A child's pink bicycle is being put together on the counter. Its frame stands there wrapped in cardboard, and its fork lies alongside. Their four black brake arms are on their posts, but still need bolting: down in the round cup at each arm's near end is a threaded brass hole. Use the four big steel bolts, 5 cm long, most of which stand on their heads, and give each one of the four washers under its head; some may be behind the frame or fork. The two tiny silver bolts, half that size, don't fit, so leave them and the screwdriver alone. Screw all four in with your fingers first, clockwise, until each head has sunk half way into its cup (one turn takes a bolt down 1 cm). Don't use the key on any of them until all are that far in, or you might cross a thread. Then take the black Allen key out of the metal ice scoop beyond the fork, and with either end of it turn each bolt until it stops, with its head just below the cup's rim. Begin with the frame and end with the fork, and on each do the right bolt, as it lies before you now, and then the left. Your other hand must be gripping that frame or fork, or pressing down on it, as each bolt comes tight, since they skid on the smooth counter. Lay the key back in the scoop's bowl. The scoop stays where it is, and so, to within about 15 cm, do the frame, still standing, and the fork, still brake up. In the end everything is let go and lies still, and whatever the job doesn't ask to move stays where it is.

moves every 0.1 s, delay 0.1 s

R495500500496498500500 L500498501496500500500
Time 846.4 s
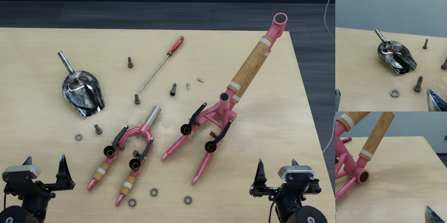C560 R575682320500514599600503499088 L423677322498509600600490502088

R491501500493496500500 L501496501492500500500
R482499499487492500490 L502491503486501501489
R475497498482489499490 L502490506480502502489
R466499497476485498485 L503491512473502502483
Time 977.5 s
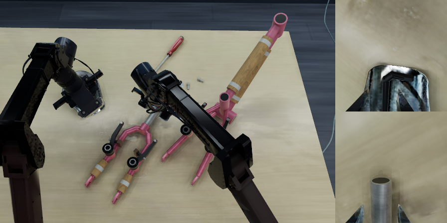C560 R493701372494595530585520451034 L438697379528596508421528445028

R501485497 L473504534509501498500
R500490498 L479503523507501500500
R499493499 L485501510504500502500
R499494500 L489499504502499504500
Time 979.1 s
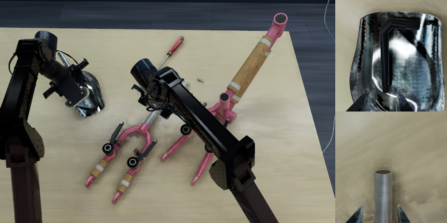C560 R493698371494595531584522451034 L431699389531594517421535450028

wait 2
L501506503
L502512506
L504519509501501500495
L505522510501501500495
L507520509501501500495
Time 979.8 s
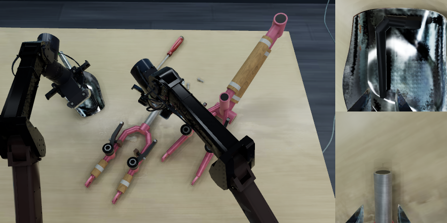C560 R493698371494595531584522451034 L431704392531594517421535450024

L507518507
L506514505
L505513504
L504511503
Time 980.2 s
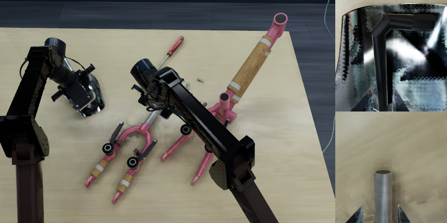C560 R493698371494595531584522451034 L433710393531594517420535451022

L503509502
L502506502
L501503502
L501503501
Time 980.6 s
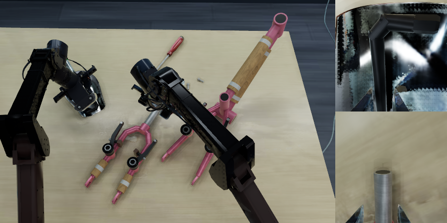C560 R493698371494595531584522451034 L434712394531594517420535451022

L501503501
L501503501500500500478
L501503501500500500478
L501502500500500500490
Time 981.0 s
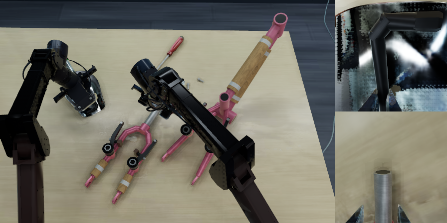C560 R493698371494595531584522451034 L434712394531594517420535451011

L501501500500500500490
L501501500500500500490
L501495500
L501488500
L501479499
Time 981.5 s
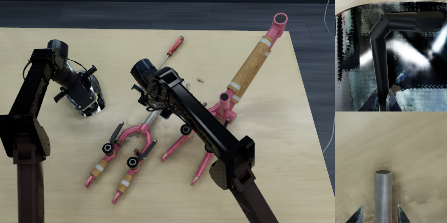C560 R493698371494595531584522451034 L434711394531594517420535451011

L500472498
L499474496
L499479492
L499483490
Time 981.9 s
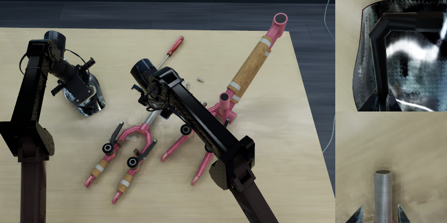C560 R493698371494595531584522451034 L434702395531593518420536451011

L499483490
L499488493
L499491496
L499492499
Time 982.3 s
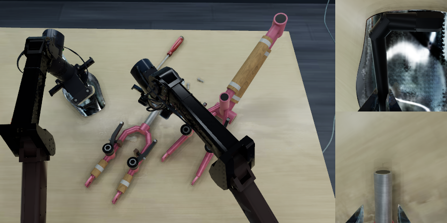C560 R493698371494595531584522451034 L434700392531594516420534450011

L499492499
L499493499
L499493499
L499494499
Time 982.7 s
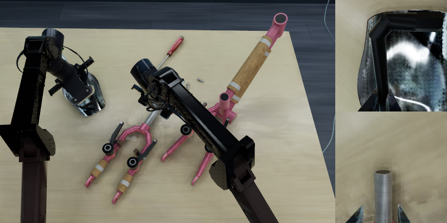C560 R493698371494595531584522451034 L434699392531594516420535451011

L500495500
L500496500
L500497500
hold
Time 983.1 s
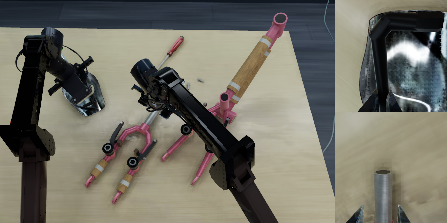C560 R493698371494595531584522451034 L434698392531594517420535451011

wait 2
R504494504500497502500
R507488508500494504500
R514475514501488508500
R522466519502484510500
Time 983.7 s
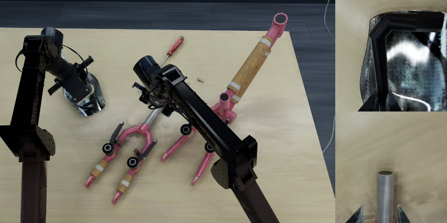C560 R496694373488595530586525456034 L434698392531594517420535451011

R529453519506478510500 L507498496499500498490
R531446514509473509500 L513495493498500497490
R530441503514470504500 L525490484495500493490
R528439494517468500500 L536487478493501490490
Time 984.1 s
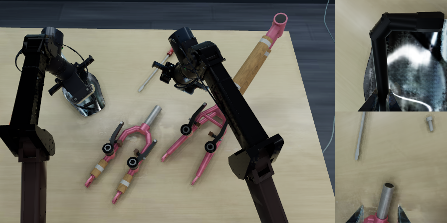C560 R509674380469589534591538483034 L438696389534593513422536449011

R522438483520465493500 L547481473492501487490
R521442476521464488500 L552478469490501486490
R516448461521462479500 L555477465489501486490
R513453453522462474500 L555478462488502486490
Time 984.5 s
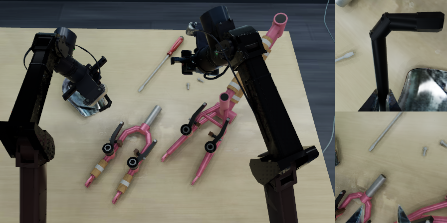C560 R518650372463583542592525532034 L456688378549587502427542446011

R507465444521460466500 L554477462488502486490
R503473441520459462500 L554477461488502485490
R499486441517459458495 L553477460488503485490
R497494443516461456495 L553476461490504485490
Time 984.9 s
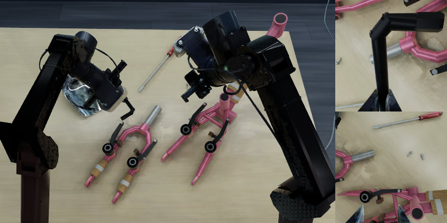C560 R520637349477584550563474573033 L476679364563577489433547442011

R492502446515461455500 L552476461490505485490
R489507450515461456500 L552476460490505485490
R486512451516461457500 L551476459491506484490
R484513453517460458500 L550475459491507484490
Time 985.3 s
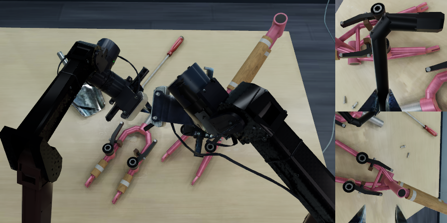C560 R517638327495580559496440580030 L496669348575562476438552441011

R486513464516466465500 L543477464493507485490
R491513474515472471500 L537480467493507487490
R495513495510484483500 L526486477495505490490
R497513509505493493500 L518490483496504493490
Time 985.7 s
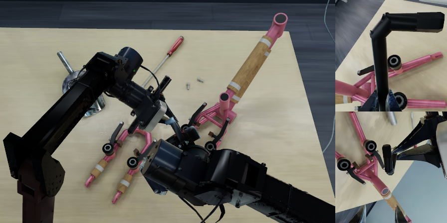C560 R514643315497570571446439558030 L510662336581548466442557442011

R497508512 L509495492498502496490
R497504506 L504498497498501498490
R497502502 L502500499
R499502501 L502500499
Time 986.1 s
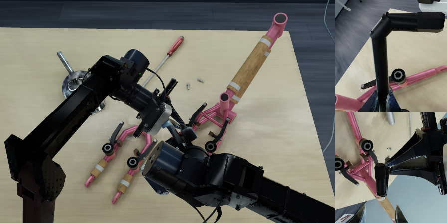C560 R514645318497568573445438556030 L512660334581546464442558443011

R499502501 L502501499
R499502501 L502501499
R499502501 L502501500
R499502501 L502502500
